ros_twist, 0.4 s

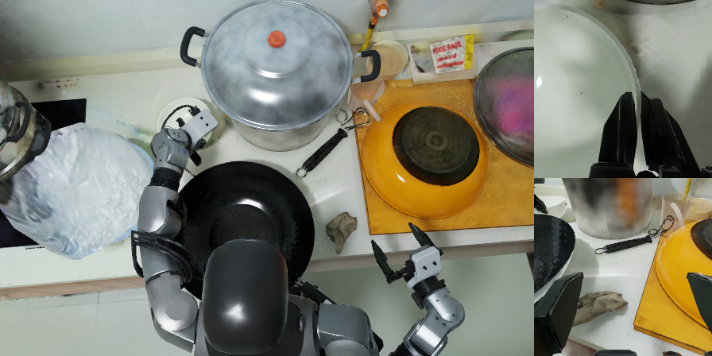R 175 -270 178, 87 41 -27, 42 -91 -4, 82. L 428 161 60, 38 -27 -88, -75 -65 -12, 6. Camera 33 -23 1023, 30 2 -95, 2 -100 -1

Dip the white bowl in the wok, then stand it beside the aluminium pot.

right_twist: {linear: {x: 0.000, y: 0.000, z: 0.000}, angular: {x: 0.00, y: 0.00, z: 0.00}}
right_gripper: {position: 0.082}
left_twist: {linear: {x: 0.000, y: 0.000, z: -0.001}, angular: {x: 0.00, y: 0.00, z: 0.00}}
left_gripper: {position: 0.000}
